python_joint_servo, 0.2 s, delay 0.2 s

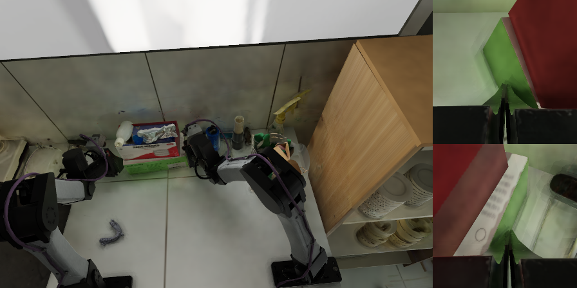R joints 39 124 69 28 6 10, 443 32 31, 75 48 -46, 48 -87 -12, 0. L joints 9 108 40 38 36 -8, 425 269 38, 78 -48 -40, -31 -86 41, 0. Camera -93 -47 893, 55 -3 -83, -8 -100 -2
right.servo_j([0.676, 2.173, 1.207, 0.492, 0.096, 0.181])
right.gripper.move(0.000)
left.servo_j([0.154, 1.885, 0.706, 0.663, 0.631, -0.140])
left.gripper.move(0.000)

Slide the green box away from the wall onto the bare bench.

right.servo_j([0.718, 1.958, 1.017, 0.384, -0.098, 0.306])
left.servo_j([0.085, 1.629, 0.526, 0.421, 0.678, -0.252])
